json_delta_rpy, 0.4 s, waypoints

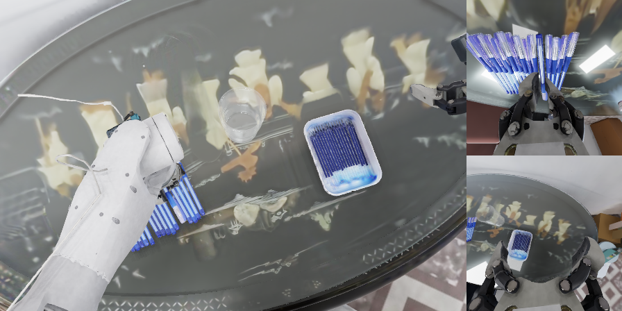R 458 -343 273, 79 22 -57, 28 -96 2, 126. L 427 135 32, 0 0 -100, 29 -96 0, 8. Camera 171 56 1029, 28 -6 -96, -22 -98 0

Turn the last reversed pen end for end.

{"left": {"position": {"x": 0.6, "y": 0.7, "z": 3.3}, "rotation": {"roll": 0.0, "pitch": 0.0, "yaw": -4.2}, "grip": 0.00}}
